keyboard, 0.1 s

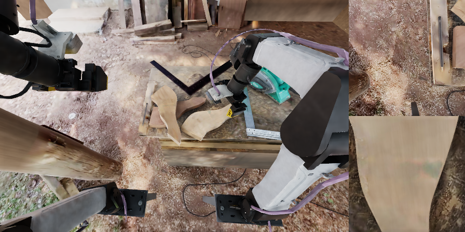R 189 426 313, -20 98 -7, -38 -1 92, 93. L -249 236 247, 4 88 48, 100 -2 -4, 94. Camera 545, -2 85 52, 100 3 0

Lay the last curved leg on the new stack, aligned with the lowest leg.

-
